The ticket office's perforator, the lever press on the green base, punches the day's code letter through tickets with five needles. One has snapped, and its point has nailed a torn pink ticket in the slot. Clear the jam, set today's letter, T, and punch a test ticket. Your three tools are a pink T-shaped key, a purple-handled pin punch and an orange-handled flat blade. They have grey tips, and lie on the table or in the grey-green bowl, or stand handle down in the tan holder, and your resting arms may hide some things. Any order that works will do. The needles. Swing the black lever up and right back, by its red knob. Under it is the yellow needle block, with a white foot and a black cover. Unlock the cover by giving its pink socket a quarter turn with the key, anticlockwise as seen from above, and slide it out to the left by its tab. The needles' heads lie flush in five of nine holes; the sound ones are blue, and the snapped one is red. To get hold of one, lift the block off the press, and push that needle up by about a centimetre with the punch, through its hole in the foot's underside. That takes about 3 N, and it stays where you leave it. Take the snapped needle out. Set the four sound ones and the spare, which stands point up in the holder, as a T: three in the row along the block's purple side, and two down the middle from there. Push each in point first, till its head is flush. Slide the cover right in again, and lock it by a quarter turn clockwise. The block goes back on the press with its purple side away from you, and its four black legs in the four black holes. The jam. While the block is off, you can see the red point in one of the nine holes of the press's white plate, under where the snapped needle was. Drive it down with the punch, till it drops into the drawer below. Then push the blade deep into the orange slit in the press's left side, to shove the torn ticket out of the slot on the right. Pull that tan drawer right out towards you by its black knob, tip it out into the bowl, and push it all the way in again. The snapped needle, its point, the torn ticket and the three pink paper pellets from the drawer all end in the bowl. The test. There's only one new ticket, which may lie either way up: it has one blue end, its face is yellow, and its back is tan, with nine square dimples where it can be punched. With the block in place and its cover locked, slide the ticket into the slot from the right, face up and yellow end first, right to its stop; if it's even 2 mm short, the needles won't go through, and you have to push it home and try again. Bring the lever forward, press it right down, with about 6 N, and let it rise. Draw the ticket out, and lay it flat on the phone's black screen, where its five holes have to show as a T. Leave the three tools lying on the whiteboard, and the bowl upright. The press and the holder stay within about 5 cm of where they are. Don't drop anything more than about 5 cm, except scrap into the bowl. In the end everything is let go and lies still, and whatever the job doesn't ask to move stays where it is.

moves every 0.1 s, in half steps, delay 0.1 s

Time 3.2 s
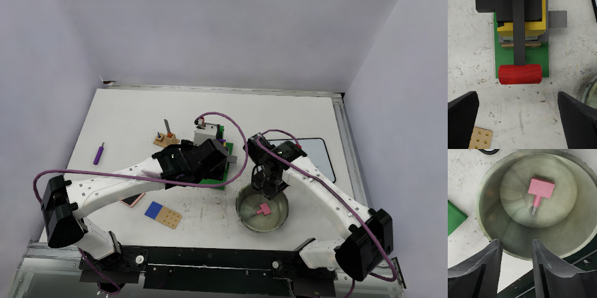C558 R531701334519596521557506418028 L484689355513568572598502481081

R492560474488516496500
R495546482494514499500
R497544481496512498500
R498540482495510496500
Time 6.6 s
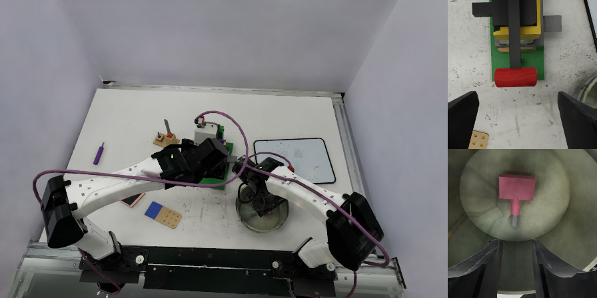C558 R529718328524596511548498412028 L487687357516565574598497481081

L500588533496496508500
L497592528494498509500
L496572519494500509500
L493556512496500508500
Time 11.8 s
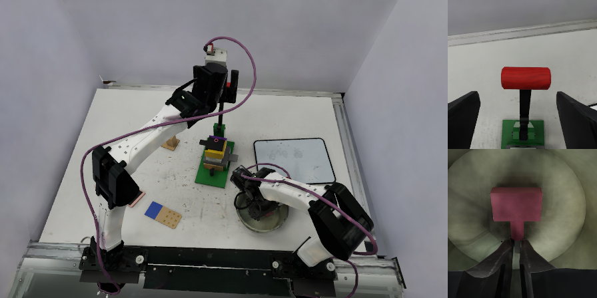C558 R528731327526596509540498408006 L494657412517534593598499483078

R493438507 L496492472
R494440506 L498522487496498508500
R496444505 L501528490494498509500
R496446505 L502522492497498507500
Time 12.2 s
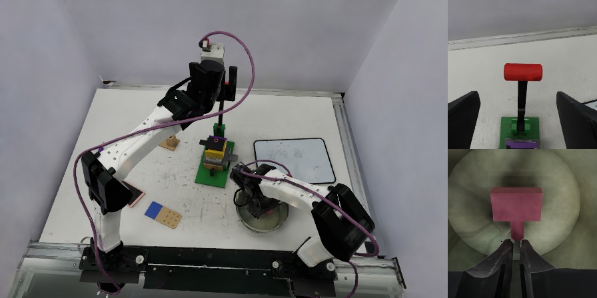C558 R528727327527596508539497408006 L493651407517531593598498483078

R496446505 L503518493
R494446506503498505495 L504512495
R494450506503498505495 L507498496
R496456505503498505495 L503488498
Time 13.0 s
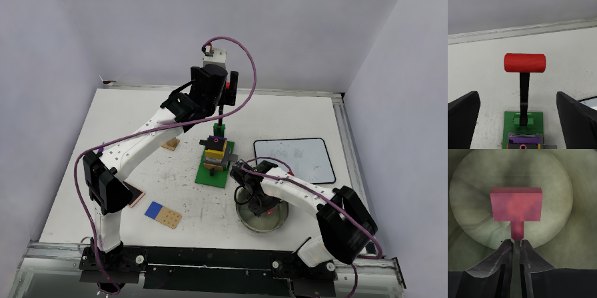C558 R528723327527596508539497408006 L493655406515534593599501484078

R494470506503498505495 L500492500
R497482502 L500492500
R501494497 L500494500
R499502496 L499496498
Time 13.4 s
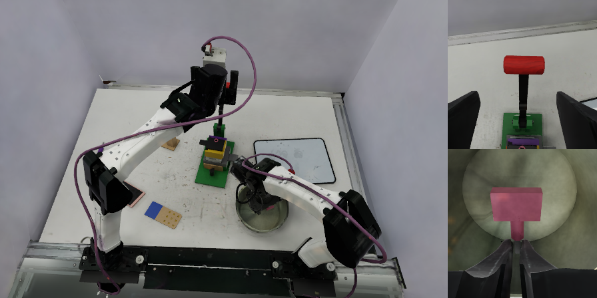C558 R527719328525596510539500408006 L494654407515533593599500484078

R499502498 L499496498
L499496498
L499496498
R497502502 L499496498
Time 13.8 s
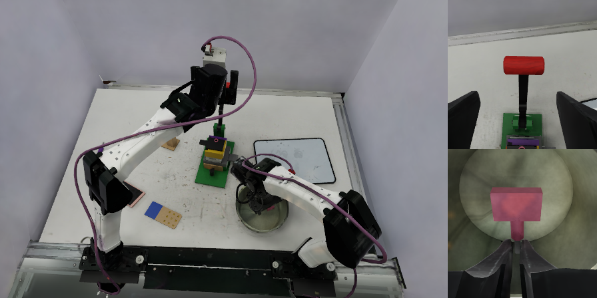C558 R528719328525596510540499408006 L494654407515533593599500484078

R497502502
R497502502
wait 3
R491486508508494504495 L491492487498510497500
R485468514514488507495 L485488474497518492500
R478444524525478512495 L473484455494530487500
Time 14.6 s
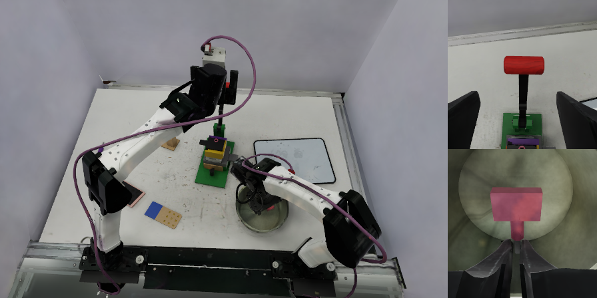C558 R527719328524596510541499409006 L493654405518533593598499481078

R473424532534470516495 L471476445494542480500
R473412535540464517495 L466472448494546476500
R474410536543462515495 L469474449494550476500
R476418540545462514495 L479482447494554476500
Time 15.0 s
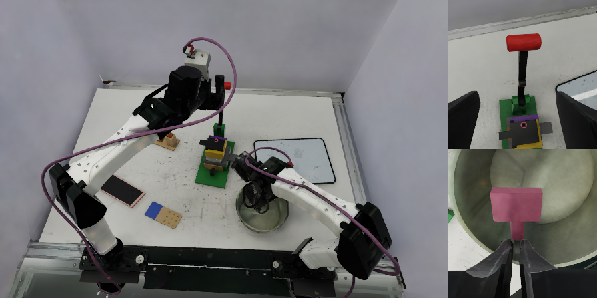C558 R523707331511596527553517417006 L485647395537532587593488465078

R474424541545462514495 L489494443490558478500
R472430545545462514495 L494504447488560479500
R469432547548460514495 L498506449490560478500
R465434549549460516495 L501512454490560478484
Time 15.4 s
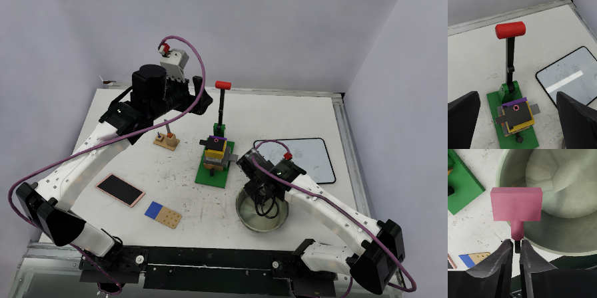C558 R520699334500591541563532429006 L480644387556530577583478449078

R464436550551462519495 L505516456490562478484
R463444549549462520495 L510516460490562478488
R462456544546462520495 L509518463492562477500
R464468543544462519495 L510522465492562477500
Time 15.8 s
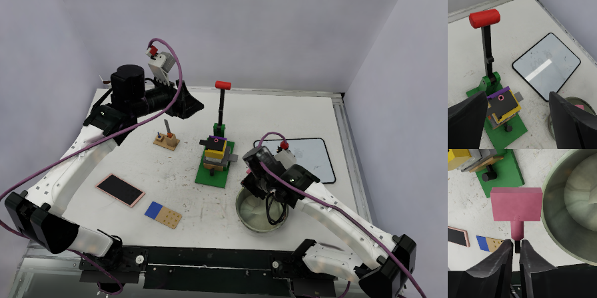C558 R515690340481578559572552454006 L477644381577525558564466431063

R461468542544460519495 L510522465491564475500
R456464543546458522495 L511520469492562474500
R455460544549458523495 L511526473490562473500
R454458542550456525495 L512542482486562476500
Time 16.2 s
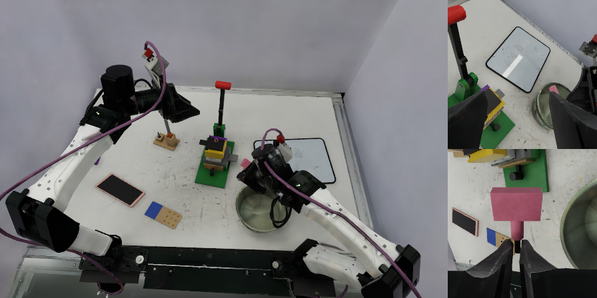C558 R512688344467569565574562472006 L477644377590516540543461419063

R453456541551456526495 L511554488482562476500
R451452539552456528495 L508556490480562477500
R452448536554456527495 L504552488480560477500
R451442535555456529495 L501540490485546484500
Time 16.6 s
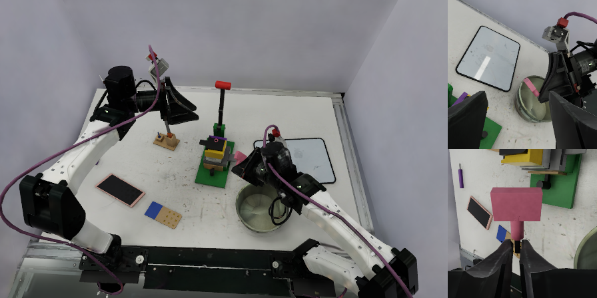C558 R508685350447552567569572499006 L479648375599504512513454412063

R453442534555454529495 L496530491487532492500
R454448532554454527495 L492524496491518497500
R457448529554454527495 L491524501490512499500
R456446524556454528495 L493530507487506502500
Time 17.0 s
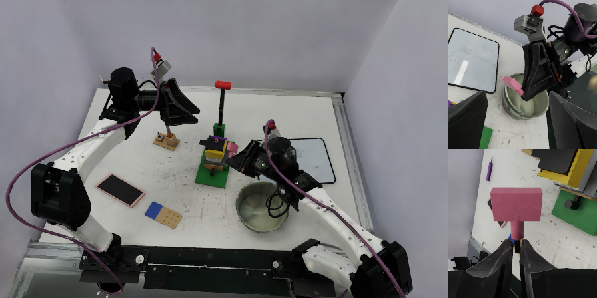C558 R502682356431534564559577524006 L479647373600499501500455411063

R457442521556454528495 L492534510485504503500
R460442519559454528495 L494536513483502504500
R465440516559454528495 L496532512486502504500
R468438514559456528495 L499520506491500501500
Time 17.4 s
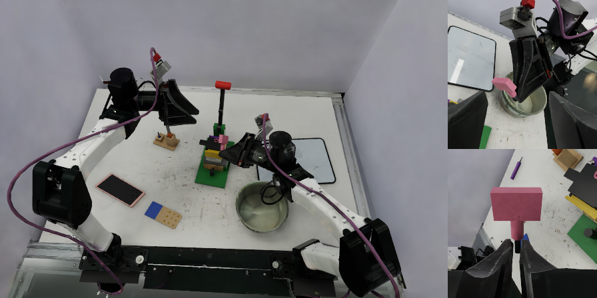C558 R496679361417516553544577547006 L478651374600500499499451413063

R469436508561456527495 L500508500
R471432507561458527495
R476426504558462526495 L499492498
R482420505555468526495 L500490500
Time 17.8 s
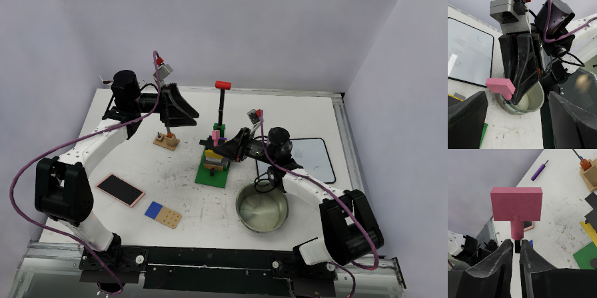C558 R491678365408500538527571565006 L478653374600500499499447415063

R491424497545476521495 L500490500
R494434494538480518495 L500490500
R497444495533482517495 L500492500
R496450501532482515495 L499492498
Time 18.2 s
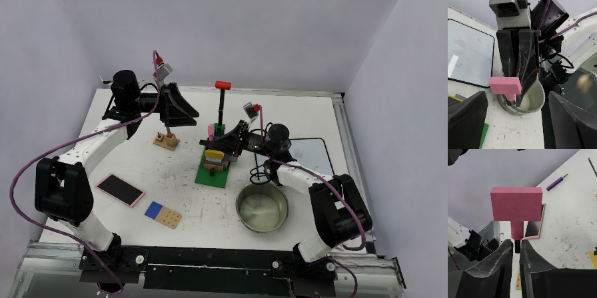C558 R489673366405490528516563576006 L478653374600500499499448415063

R496456505530482516495 L499494498
R498458501527484516495 L499494498
R503460498523488513495 L499494498
R507466493518494510495 L499494498
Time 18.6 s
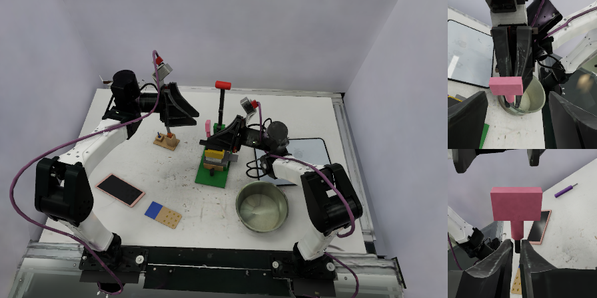C558 R487671368403483519506557582006 L478653374600500499499448414063

R509468492514496507495 L501494497
R508470495512498507495 L501494497
R508472495512500507495 L499494498
R508476497511500505495 L501496497
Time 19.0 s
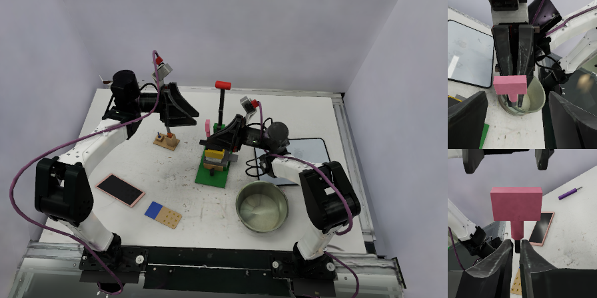C558 R487669368403481517504555584006 L478652374600500499499448414063

R505482497508502504495
R503488498
R501492497
R502494499
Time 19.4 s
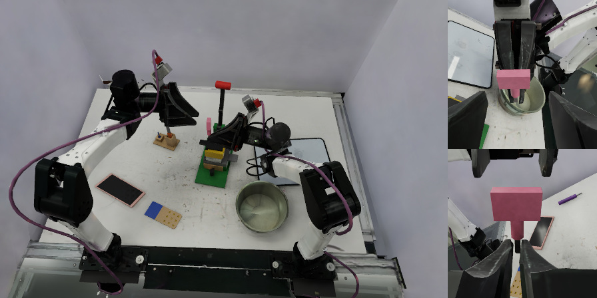C558 R488667367404479516503552586006 L478652374600500499499449414063

R500496500
hold
hold
hold
hold
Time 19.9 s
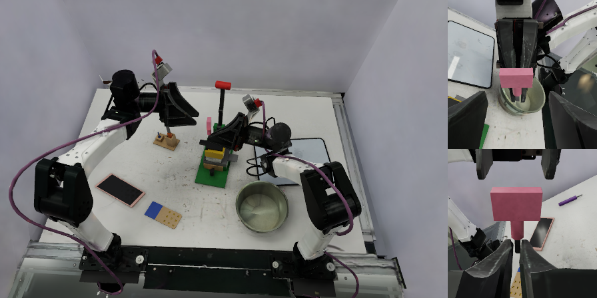C558 R488666367404478516502551586006 L478652374600500499499449414063

hold
R499504503
R499504503
R499504503
R499504503 L518504495
L533510492
L538512492
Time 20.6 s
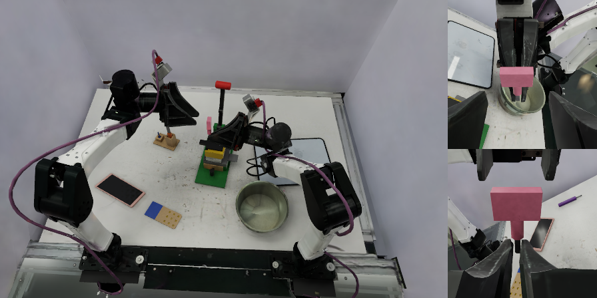C558 R488666367404478516503551586006 L479652374600500499499449414063

L542514491502498499500
L537516495
L532520498
L528520499
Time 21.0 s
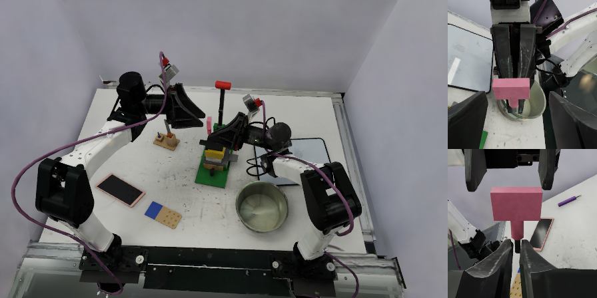C558 R488666368404478517503552586006 L484652372600499499499450413063

L522520500
L522522500
L523524499
L525526498
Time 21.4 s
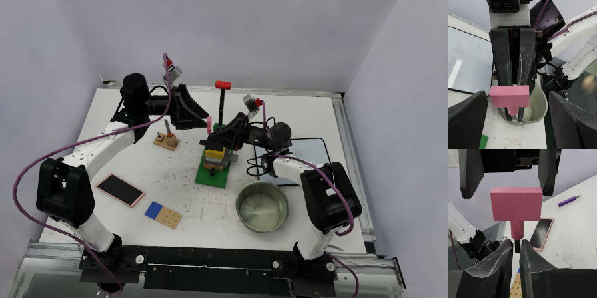C558 R488666368404478517503552586006 L486652372600499500499451413063

L521526498
L516526502
L509524503
L509524503
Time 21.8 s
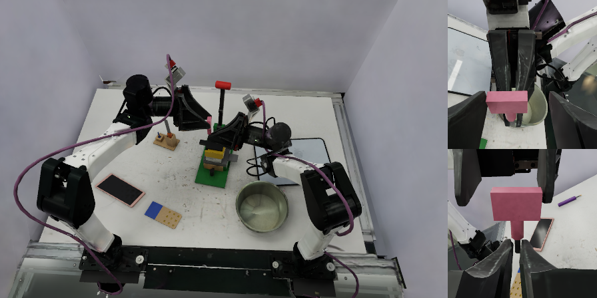C558 R488666368404478517503552586006 L488652372600499500499451413063

L509524503
L509524503497500502460
L507522503497500502460
L505520504497502502460
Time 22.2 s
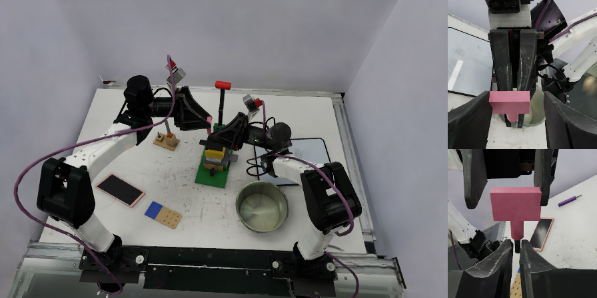C558 R488666367404478516503551586006 L488653373600499503502450413039

R501504502 L505516497497504502462
R501504502 L505516497497504502462
L505514497497504502462
L505514497
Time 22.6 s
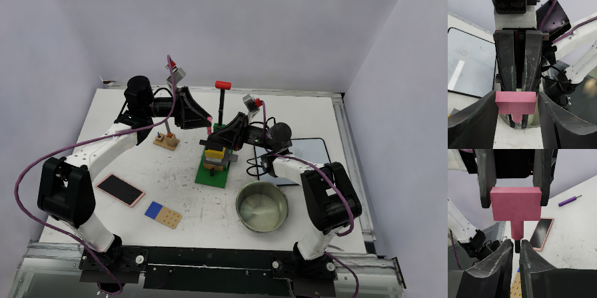C558 R488666367404478516503551586005 L489654373600499502501450413039

L504512495
L504510495
L502508496
L502506496
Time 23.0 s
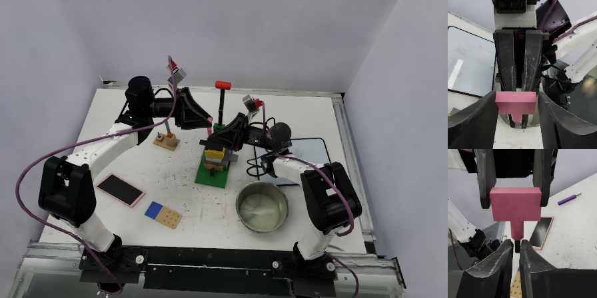C558 R488667367404479516503552585005 L489654373600499502501450414039

L502506496
L502506496
R500496500 L502506496
R500496500 L502506496
R498496501 L502506496
R498496501 L502506496
R500496500 L502504496
R501496502 L501504497
R501496502 L501504497
R501496502 L501504497
R498496501 L501504497
R500496500 L501504497
R498496501 L501504497
R501496502 L501504497
R501496502501500502523 L501504497
R501494502501500502523 L501504497
R500496500503500501520
R497504499 L492488510
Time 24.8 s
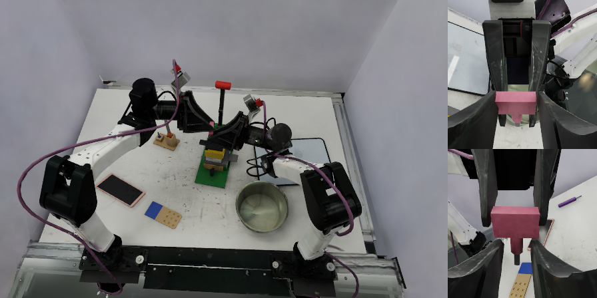C558 R488666368404477517503552585027 L490657371600501498499449414039

R497504499 L487478513503494498490
L487478513503494498490
L490478511503494498490
R522502500 L492478510503496498490
R544500502 L494478509503496498490
R567498499 L494478506505496497490
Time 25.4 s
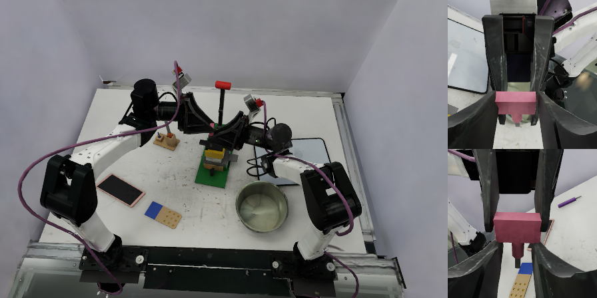C558 R489666368404477518504551586027 L490658371600502498499447415039

R586496496 L496478505507496496490
R590498498498500497500 L500494512514500496490
R588504502495506496500 L504508517524504494490
R560510497492504496500 L505512516524504494490
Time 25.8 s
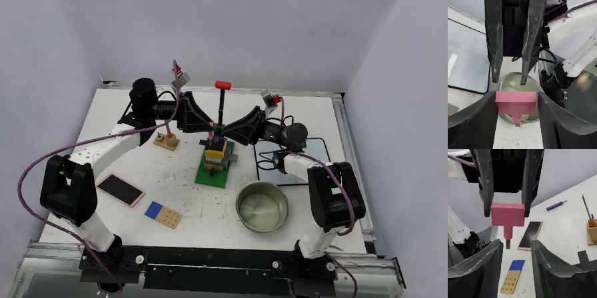C558 R503664374406476523509548587027 L490657372600501499499449414039

R559514499491508497500 L508530523530506495490
R561520505491510497500 L510544527533508495490
R578522516488516496500 L511554528538510496490
R565522512488512496500 L510544522531510496490
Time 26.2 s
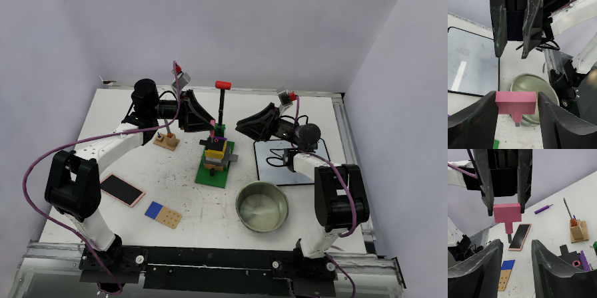C558 R512662377408475530516547587027 L491660374600499497497457410039

R562522510486512497500 L509542521536510496490
R560522511487512499500 L509540521539510494490
R573522519487516499500 L509544525543512493490
R562522514487514499500 L507540522534510494490
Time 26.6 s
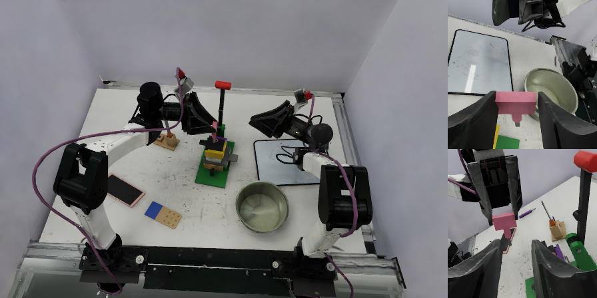C558 R524663383413475542527547584027 L492668378600498492492470405039

R535522503487506499500 L509544525537510495490
R509522492487498499500 L508542523540510495490
R498522489487494499500 L511542524542510494490
R498522489487494499500 L508546523537510495490
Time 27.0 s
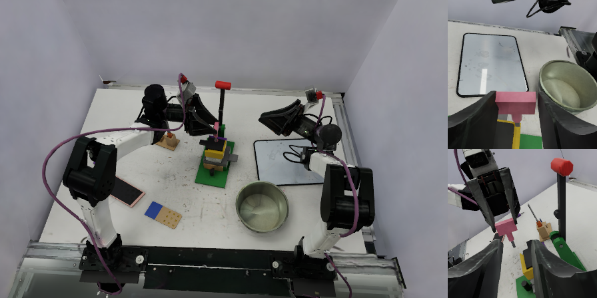C558 R529663384415475546531547583027 L493673381599498488487484402039

R498522489487494499500 L505542518530508495490
R498522489487494499500 L503534515526506495490
R499520491487496499500 L498526511519504497490
R499520491490496499500 L497522509515504497490
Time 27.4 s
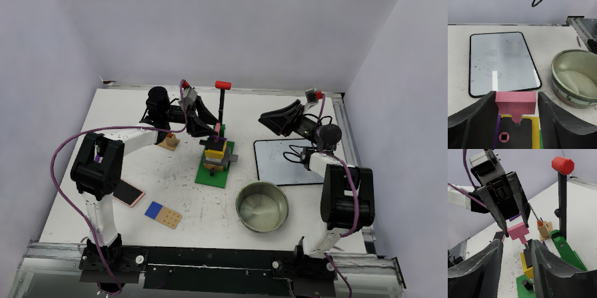C558 R529663384414476545530548583027 L494678384599498485485493401039

R500516493490498499500 L495524511511504498490
R501508494 L497528509507502500490
L499532506
R502496499 L501528502
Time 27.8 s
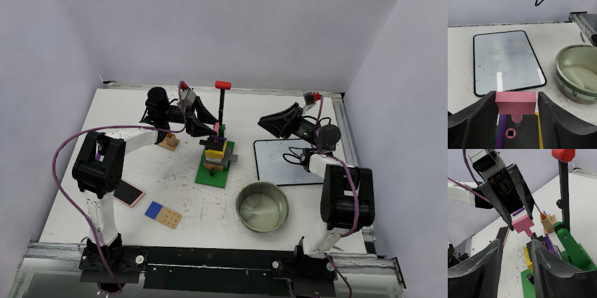C558 R528666383413479545529552580027 L493679385599498484484497401039

R502494499 L502526499
R502494499 L502526499
L502526499
L502526499
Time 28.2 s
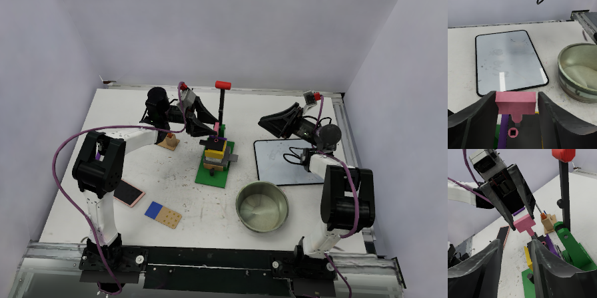C558 R528665383413479545529552580027 L493680385599498484484499401039

L502526499
L502524499
L501518497
L499512496
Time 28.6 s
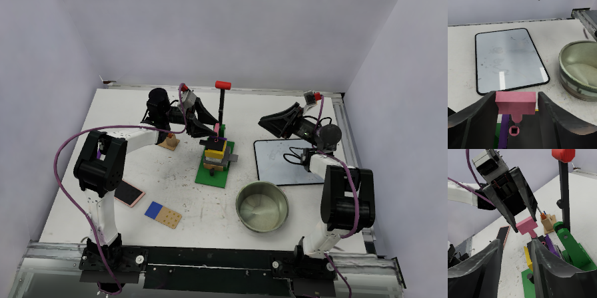C558 R529665383413479545529552580027 L493682386599498484484499401039

L499506496
L499506496
L501502497
hold
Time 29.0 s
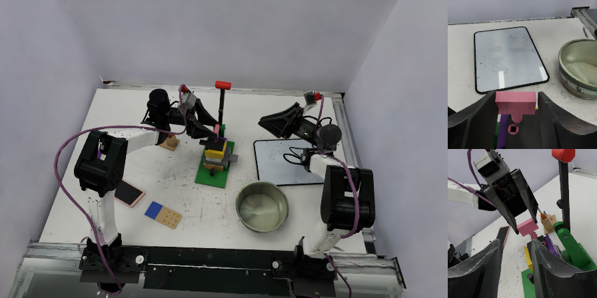C558 R529665383413479545529552580027 L493683385599498484484499401039

hold
hold
L501486502499502496490
L502472506499502491490
L500478507497502492490
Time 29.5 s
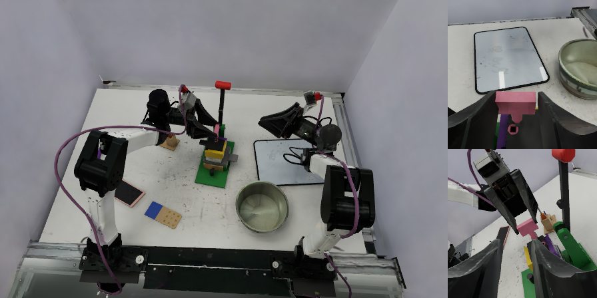C558 R529665383413479545529552580027 L493682385599497483483500401039

L497484509497502492490
L493488512
L490490514
L491488515
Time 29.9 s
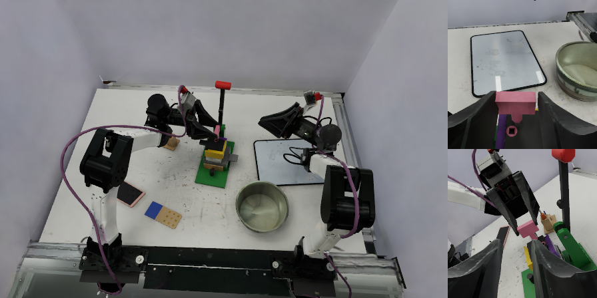C558 R529665383413479545529552580027 L493684385598495481481498402039

L494488513
L496490512
L498490511
L498490511
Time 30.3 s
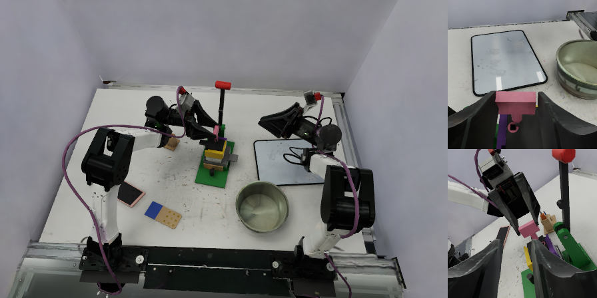C558 R529665383413479545529552580027 L492685385598494481481499402039

L498488511
L498490511
L499490513
L499490513
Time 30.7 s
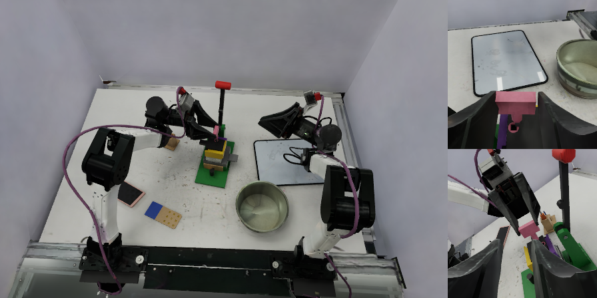C558 R529665383413479545529552580027 L492684385598494481481500402039

L499490513
L499490510
L499492506
L501496504
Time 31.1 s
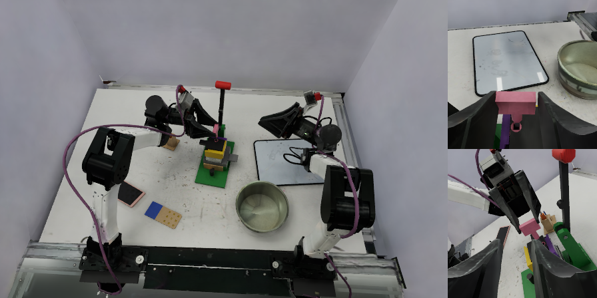C558 R529665383413479545529552580027 L492684386598494481481499402039

L501496502
hold
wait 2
L507486500498496504490
L512472500496496505490
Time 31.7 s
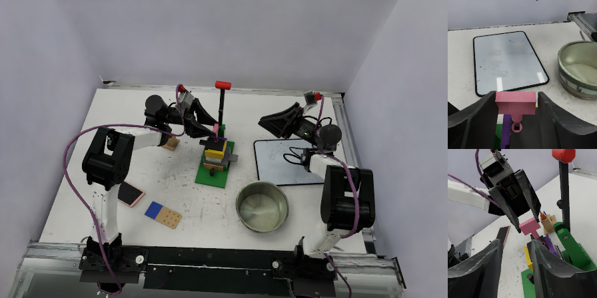C558 R529665383413479545529552580027 L492684387598494481481499402039

L509474499498496504490
L507466496
L503470493511500498490
L500478493513502498490
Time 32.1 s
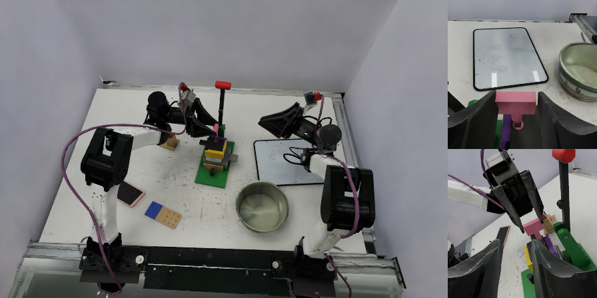C558 R529665383413479545529552580027 L492685388599496485485491402039

L500478493513502498490
L499482491512502497490
L501486490512504497490
L501486490512504497490
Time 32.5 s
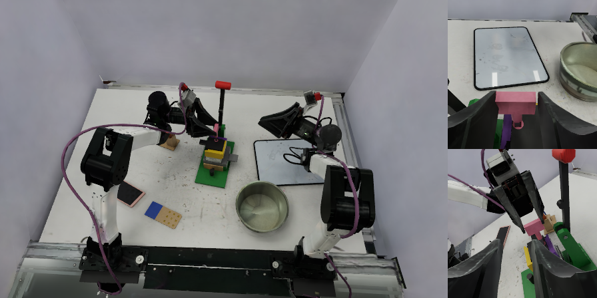C558 R529665383413479545529552580027 L492685389599496485485492402039

L501486490512504497490
L501488490511502498490
L501488490511502498490
L501488490509502499490
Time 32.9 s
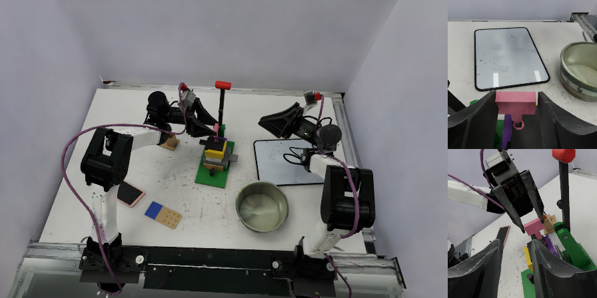C558 R529665383413479545529552580027 L492685389599496485484493401039

L501488490509502499490
L499488491509502499490
L499490491509502499490
L500490493506502498490
L500492493
